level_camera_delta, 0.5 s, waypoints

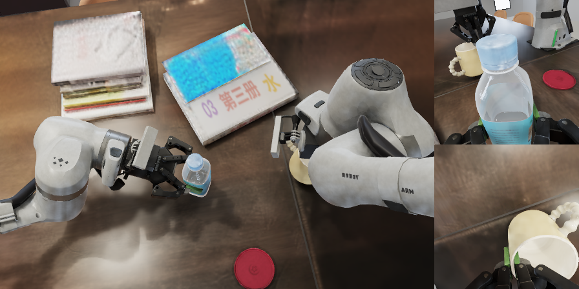R 218 752 258, 0 100 -8, 10 8 99, 6. L -35 753 246, 94 26 -21, -21 0 -98, 57. Camera 848, 0 92 40, 100 0 0

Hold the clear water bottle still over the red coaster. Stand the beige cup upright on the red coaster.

R494496495500508500494 L501498494500500500460
